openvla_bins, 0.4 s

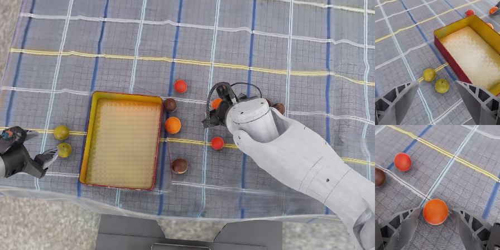R 87 -46 1057, -21 -22 95, 90 -41 11, 51. L -334 42 943, 35 -24 90, 81 57 -16, 58. Camera 1035, 0 -25 -97

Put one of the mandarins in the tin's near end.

127 127 132 128 128 129 122 106 122 88 129 128 131 241
